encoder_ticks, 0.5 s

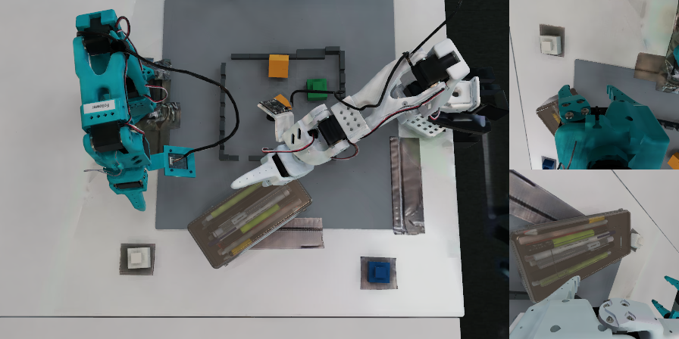R joints -29 -3 21 30 0, -157 18 94, -36 56 -75, -37 65 67, 112. L joints 83 -26 19 88 -2, -169 187 114, -16 -1 -99, 97 17 -16, 44. Camera -255 -14 863, 15 5 -99, 6 -100 -4
1714,2019,2288,2391,2051,112,2991,1747,2260,3053,2028,44

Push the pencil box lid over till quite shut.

1721,2059,2302,2348,2051,113,2991,1747,2260,3053,2028,45
